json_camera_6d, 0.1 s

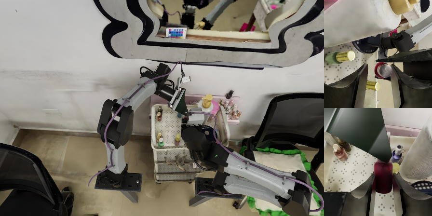R 111 64 811, -9 -67 74, 100 -9 4, 25. L 107 19 816, 88 46 11, 6 12 -99, 34. Camera 1016, 2 -53 -85
{"right": {"position": [0.111, 0.064, 0.811], "rotation": [-0.035, -0.741, -0.671, 0.995, -0.087, 0.044], "gripper": 0.025}, "left": {"position": [0.107, 0.019, 0.816], "rotation": [0.465, -0.882, -0.083, 0.057, 0.123, -0.991], "gripper": 0.034}}

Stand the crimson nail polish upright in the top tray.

{"right": {"position": [0.111, 0.064, 0.811], "rotation": [-0.033, -0.740, -0.672, 0.995, -0.086, 0.045], "gripper": 0.014}, "left": {"position": [0.106, 0.012, 0.807], "rotation": [0.454, -0.881, -0.134, 0.070, 0.185, -0.980], "gripper": 0.034}}
